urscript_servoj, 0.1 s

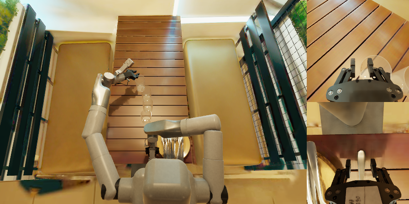R joints 100 2 -120 -99 23 -9 60, 191 52 39, -34 -2 -94, -5 100 0, 39. L joints -80 28 79 -36 -57 23 -44, 718 189 191, 59 -59 -55, -70 -71 0, 24. Camera 68 54 1231, 39 0 -92, 4 -100 1
servoj([1.7374, 0.0306, -2.0886, -1.7352, 0.4018, -0.1590, 1.0489]) # right
rq_move(113) # right
servoj([-1.4030, 0.4909, 1.3777, -0.6322, -1.0031, 0.3952, -0.7705]) # left
rq_move(168) # left

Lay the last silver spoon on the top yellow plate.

servoj([1.7070, 0.0332, -2.0858, -1.7281, 0.3818, -0.1521, 1.0505]) # right
rq_move(114) # right
rq_move(167) # left
